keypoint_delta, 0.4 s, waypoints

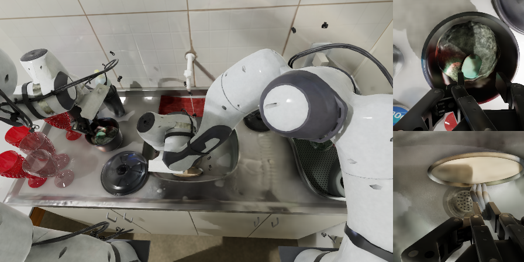R -116 838 411, 20 97 12, -97 18 15, 16. L -447 668 472, 0 100 0, -16 0 -99, 44. Camera 914, -5 83 55, 100 7 0

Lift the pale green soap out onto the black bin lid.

R500509501521496495478503502 L496501506501501501501501501
